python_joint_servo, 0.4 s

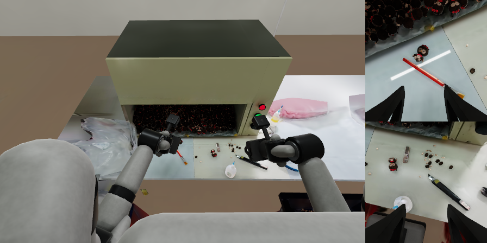R joints 22 26 3 -142 20 76 0, 452 -198 168, 57 13 -82, 21 -98 0, 48. L joints 6 18 -17 -111 3 58 -11, 534 102 99, 55 -26 -79, -43 -90 0, 46. Torso joints 720. Base. Camera 66 57 717, 69 0 -72, 0 -100 -1
right.servo_j([0.385, 0.461, 0.044, -2.482, 0.350, 1.330, -0.002])
right.gripper.move(0.048)
left.servo_j([0.108, 0.306, -0.296, -1.933, 0.045, 1.005, -0.184])
left.gripper.move(0.046)
torso.move(0.720)
base.move(0.000, 0.000, 0.000)

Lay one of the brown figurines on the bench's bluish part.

left.servo_j([-0.022, 0.256, -0.334, -1.650, -0.017, 0.835, -0.293])
left.gripper.move(0.042)
